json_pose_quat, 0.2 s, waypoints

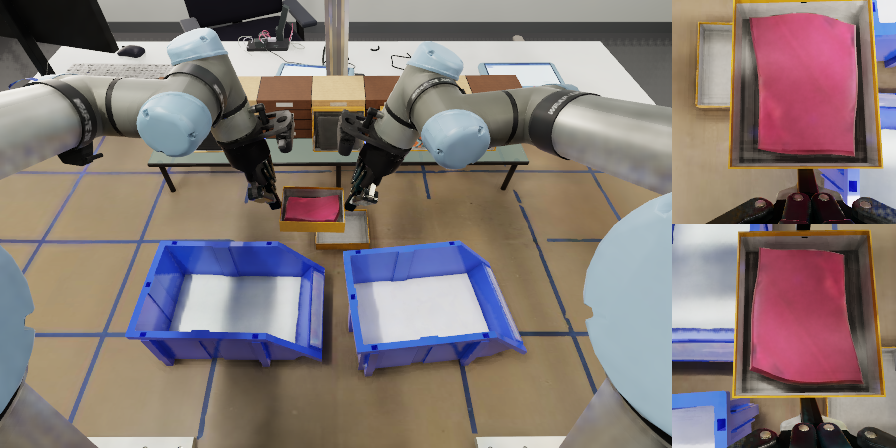R 499 -30 191, -10 39 -91, 99 2 -10, 0. L 496 118 199, -10 -26 -96, -99 -2 10, 0. Camera 0 0 759, 62 0 -78, 0 -100 0
{"right": {"position": [0.499, -0.030, 0.191], "rotation": [0.178, -0.692, -0.692, -0.106], "gripper": 0.000}, "left": {"position": [0.496, 0.118, 0.199], "rotation": [0.126, 0.712, -0.689, 0.055], "gripper": 0.000}}

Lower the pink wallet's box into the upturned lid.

{"right": {"position": [0.552, -0.082, 0.157], "rotation": [0.194, -0.692, -0.688, -0.097]}, "left": {"position": [0.550, 0.064, 0.166], "rotation": [0.145, 0.711, -0.686, 0.049]}}
